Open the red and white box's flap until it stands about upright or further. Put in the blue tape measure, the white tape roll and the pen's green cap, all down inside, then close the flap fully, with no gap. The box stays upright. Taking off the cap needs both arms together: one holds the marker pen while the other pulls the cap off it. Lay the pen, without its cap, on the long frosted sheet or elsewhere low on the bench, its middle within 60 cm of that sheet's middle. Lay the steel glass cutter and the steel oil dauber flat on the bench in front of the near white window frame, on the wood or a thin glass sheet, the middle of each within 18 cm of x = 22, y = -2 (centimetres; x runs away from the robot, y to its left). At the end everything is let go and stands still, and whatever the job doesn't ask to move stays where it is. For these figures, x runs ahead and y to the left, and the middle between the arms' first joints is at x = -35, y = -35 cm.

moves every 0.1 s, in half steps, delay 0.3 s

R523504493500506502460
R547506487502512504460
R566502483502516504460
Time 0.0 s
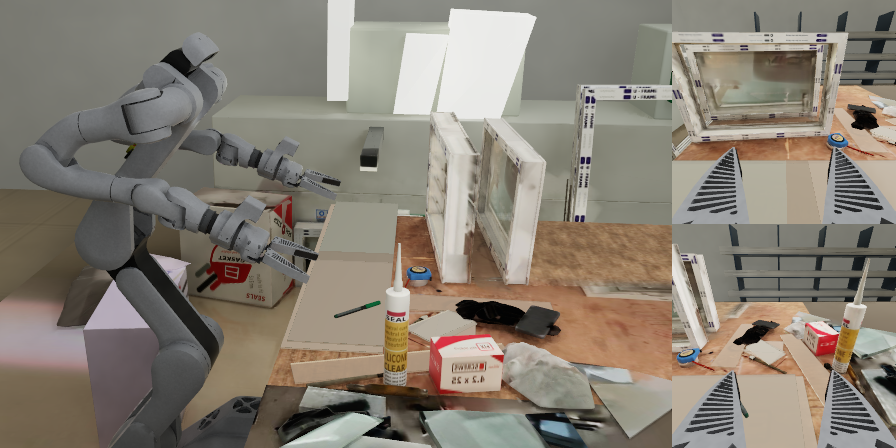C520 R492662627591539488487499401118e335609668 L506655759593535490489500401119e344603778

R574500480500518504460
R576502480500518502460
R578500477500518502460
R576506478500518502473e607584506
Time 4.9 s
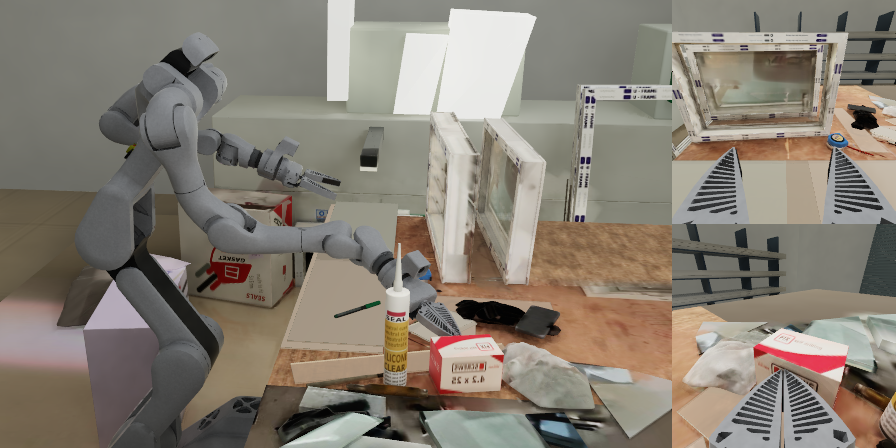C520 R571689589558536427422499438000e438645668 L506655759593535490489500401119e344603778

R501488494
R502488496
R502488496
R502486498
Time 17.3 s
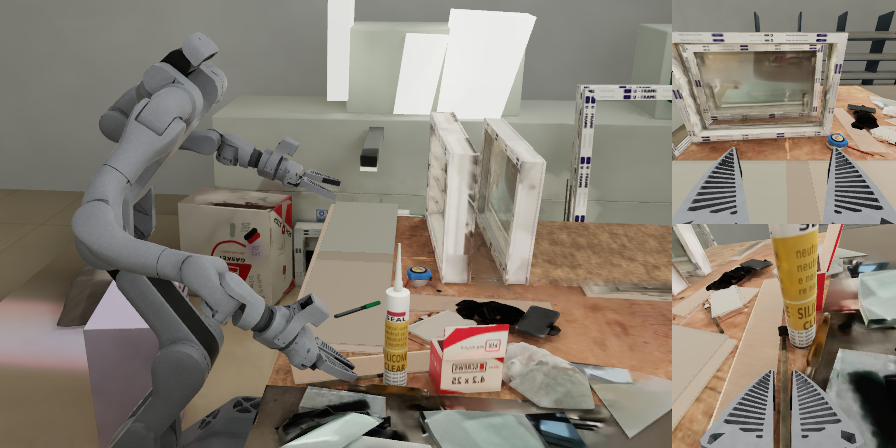C520 R514701577571565528524515404021e383634600 L506655759593535490489500401119e344603778

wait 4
R496498498
R494494499
R492492497500500502500
R492494499
R492494501
R490494501
R488496499
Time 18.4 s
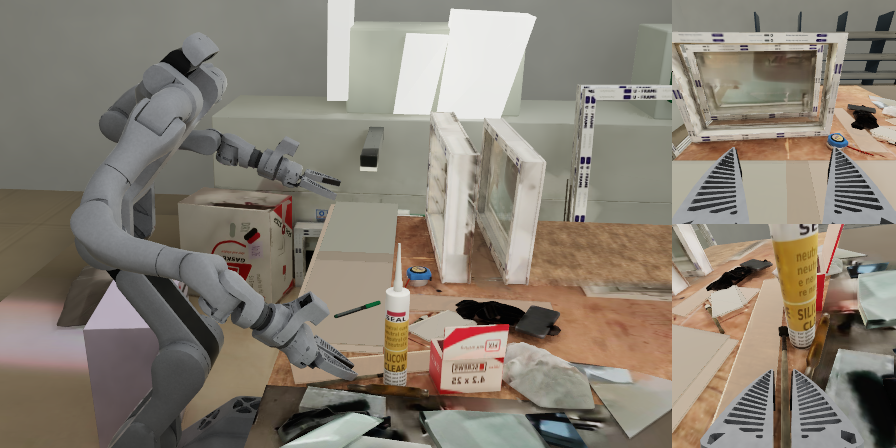C520 R513700577570566528524515404022e383634600 L506655759593535490489500401119e344603778

R488496499
R488496499
R492496501
R492498501
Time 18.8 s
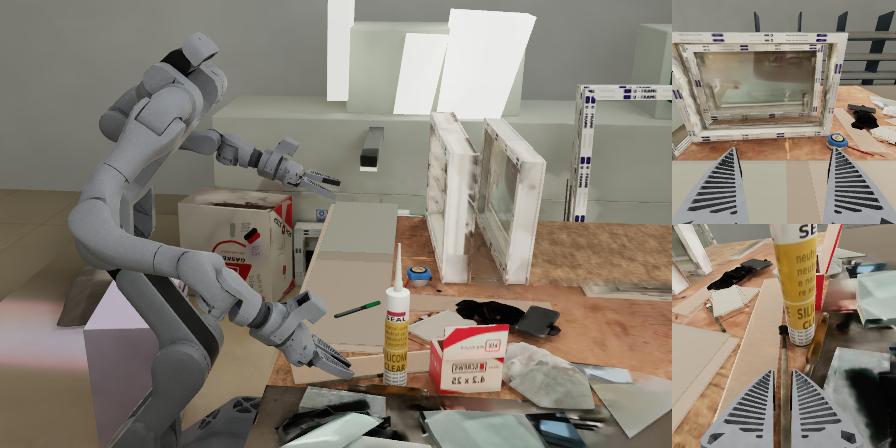C520 R511699577570566527524515404022e382633600 L506655759593535490489500401119e344603778

R492498501
R490498499
R490496499
R490496499
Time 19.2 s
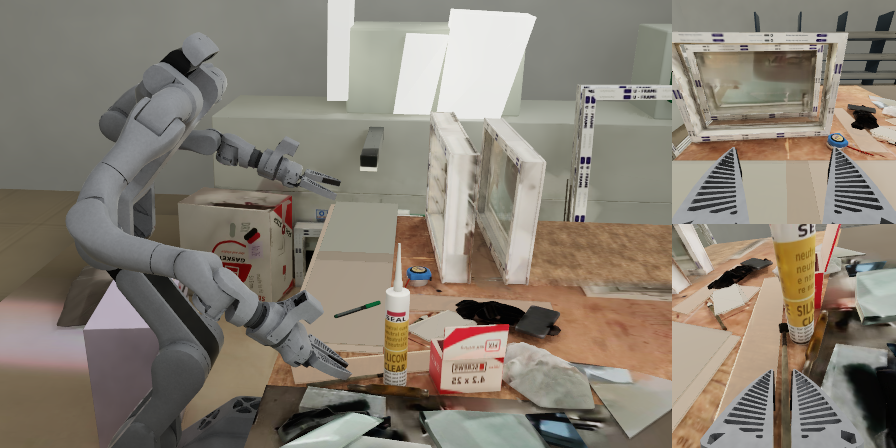C520 R510699576570566527524515404022e380633600 L506655759593535490489500401119e344603778

R490498499
R492498499
R492500497
R492500497
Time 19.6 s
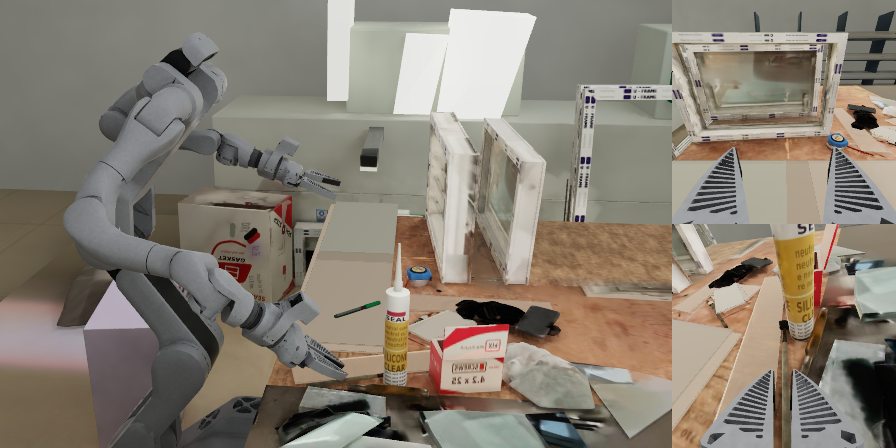C520 R508699576570566528524515404022e379633601 L506655759593535490489500401119e344603778

R489502495
R489504493
R489506493
R489504491
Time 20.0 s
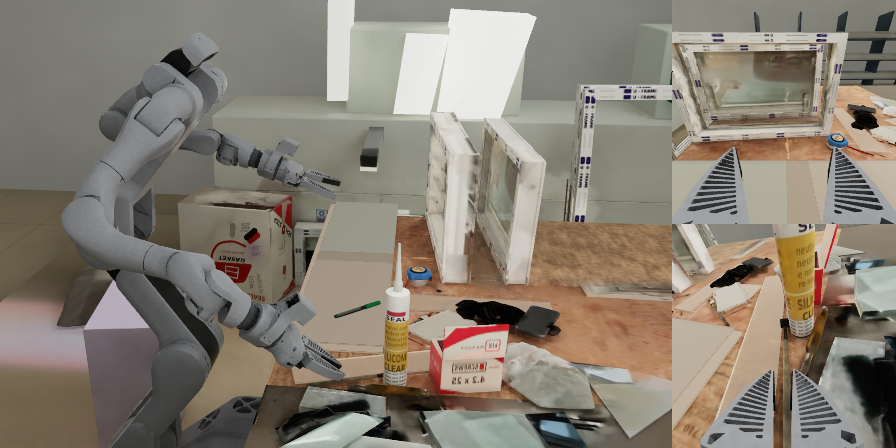C520 R506699576570566528524516404022e378633601 L506655759593535490489500401119e344603778

R493502493
R493504495
R493508495
R491510495
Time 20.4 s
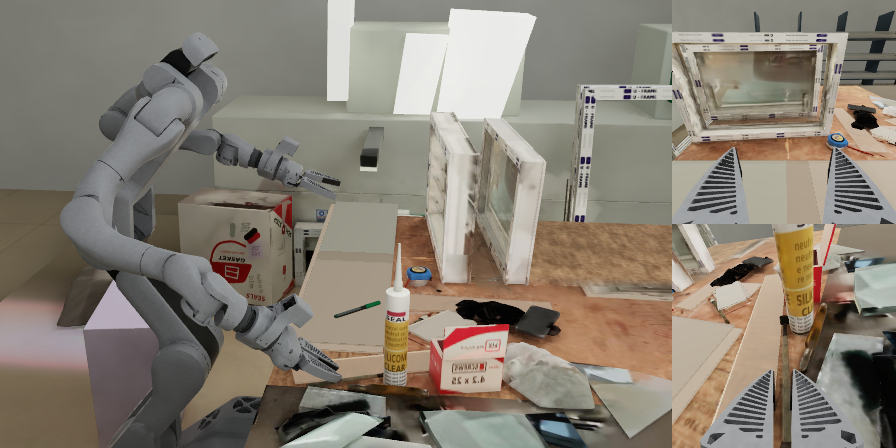C520 R505700576570566528524516404022e377632601 L506655759593535490489500401119e344603778

R494510499
R496512502
R496512502
R498508500
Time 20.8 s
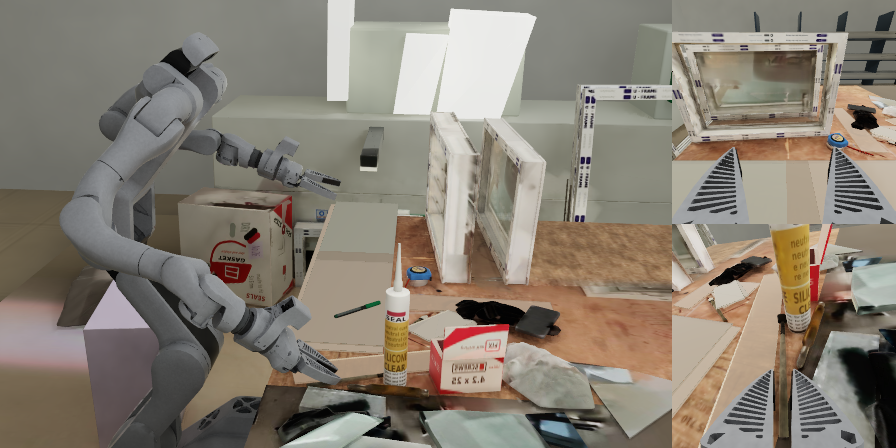C520 R504701575570565528524515404022e377633602 L506655759593535490489500401119e344603778

R500504500
R500504500
R500506500
R500506500
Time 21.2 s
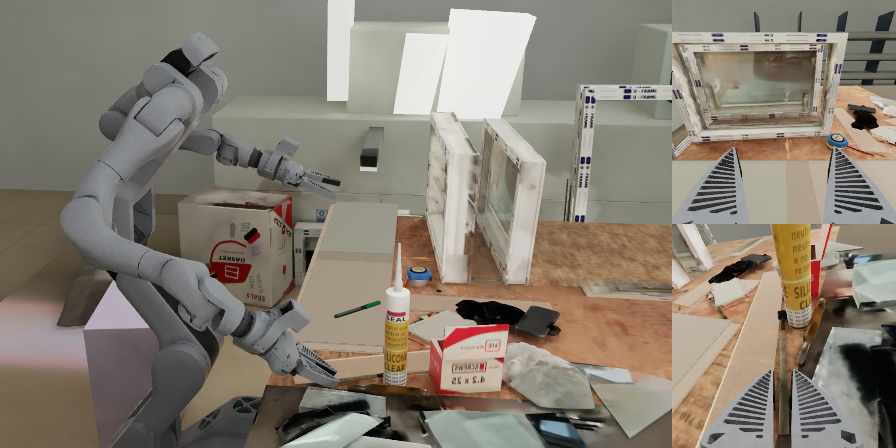C520 R504703575570566528524516404022e377633602 L506655759593535490489500401119e344603778

R500504500
R500504500
R500506500
R500506500
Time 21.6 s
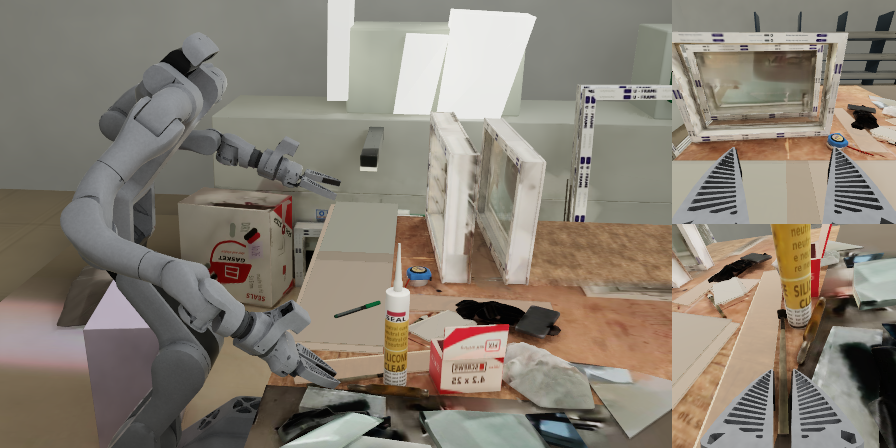C520 R504703575570566528524515404022e377633602 L506655759593535490489500401119e344603778

R500500500
hold
hold
hold
